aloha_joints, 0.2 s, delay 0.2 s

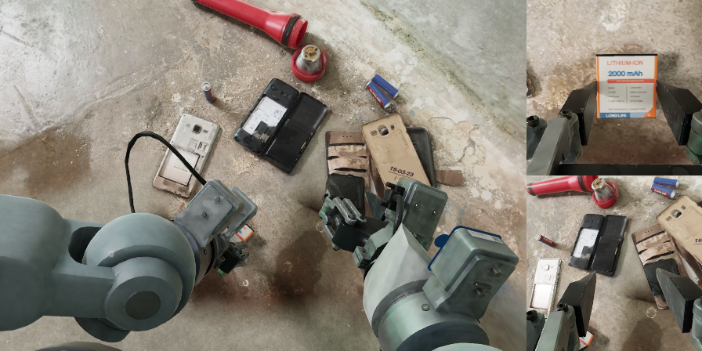R joints -86 67 7 114 45 -35 21, 341 -74 172, 56 33 -76, 13 -94 -31, 53. L joints 43 -55 54 -96 -82 26 -53, 250 59 30, 24 -10 -96, -38 -92 0, 48. Camera 216 -16 706, 19 8 -98, 35 -94 -1
[0.754, -0.966, 0.950, -1.678, -1.427, 0.446, -0.924, 0.48, -1.509, 1.174, 0.114, 1.984, 0.780, -0.607, 0.370, 0.52]

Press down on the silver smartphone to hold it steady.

[0.742, -0.908, 0.936, -1.735, -1.475, 0.387, -0.955, 0.37, -1.372, 1.238, 0.065, 1.860, 0.914, -0.693, 0.408, 0.29]
